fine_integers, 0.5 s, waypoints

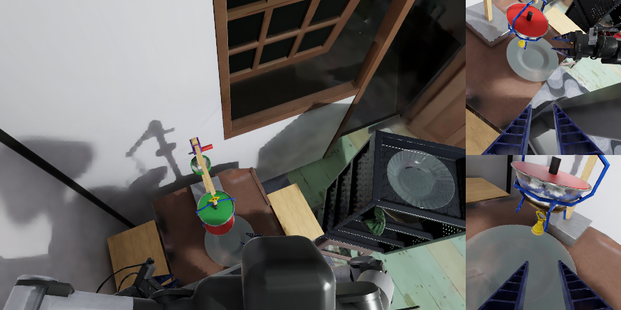R 276 19 97, 58 77 -26, 81 -52 25, 40. L 118 277 285, 45 -62 -64, -52 -77 37, 30. Camera 48 59 1342, 46 -1 -89, -4 -100 -1
27625,1867,9731,-18353,-12489,-16086,3966,11791,27731,28493,23748,-5203,8443,2967

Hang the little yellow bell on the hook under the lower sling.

26680,620,10037,-18384,-12501,-16074,4098,11791,27742,28483,23758,-5204,8429,2952
